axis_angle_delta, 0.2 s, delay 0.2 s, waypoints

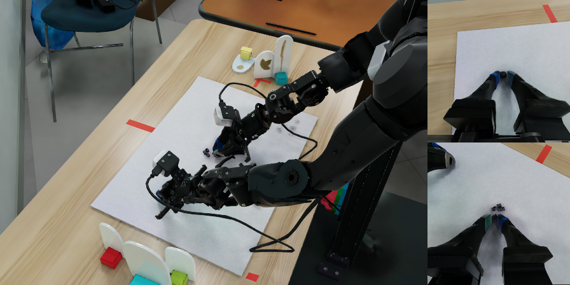R 365 5 17, 63 40 -67, 53 -85 0, 11. L 426 169 20, 75 -15 -64, -19 -98 1, 13. Camera 58 711 870, 28 -63 -73, -91 -40 0

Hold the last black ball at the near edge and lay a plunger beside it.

right position: -0.2 0.2 0.9; gripper: 0.0
left position: 0.1 -0.2 1.0; rotation: 0.36 0.62 -0.70 0.8; gripper: 0.0
